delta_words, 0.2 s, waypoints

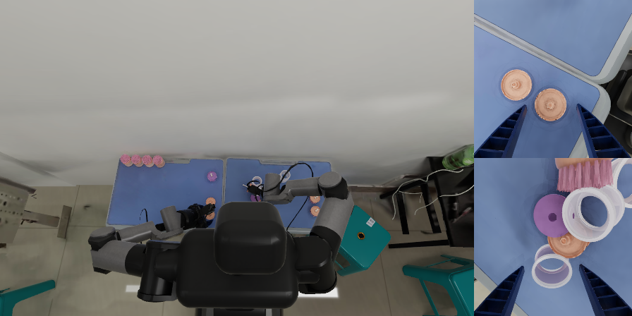R 147 1323 251, 0 100 0, 51 0 86, 72. L -158 1315 194, 44 87 24, 48 0 -88, 65. Camera 1364, -1 93 36, 100 1 0

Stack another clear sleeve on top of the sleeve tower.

R down 5 tipaway 0 close 40 L right 0 tipaway 0 open 1
